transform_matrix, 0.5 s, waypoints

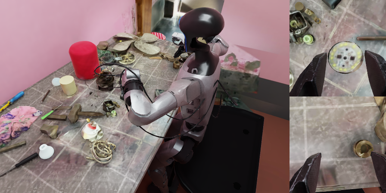R 189 -344 131, 50 0 -87, 0 -100 0, 60. L 241 112 154, 24 -42 -87, -85 -52 2, 43. Camera -98 658 769, 32 -65 -69, -89 -45 0
right matrix: 0.866 0.003 0.500 0.189 0.002 -1.000 0.003 -0.344 0.500 -0.002 -0.866 0.131; gripper: 0.060
left matrix: 0.462 -0.853 0.244 0.241 -0.740 -0.522 -0.424 0.112 0.489 0.015 -0.872 0.154; gripper: 0.043

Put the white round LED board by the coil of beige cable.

right matrix: 0.866 0.001 0.500 0.189 -0.001 -1.000 0.004 -0.343 0.500 -0.004 -0.866 0.131; gripper: 0.061
left matrix: 0.889 -0.376 0.261 0.211 -0.300 -0.909 -0.289 0.226 0.346 0.179 -0.921 0.072; gripper: 0.000
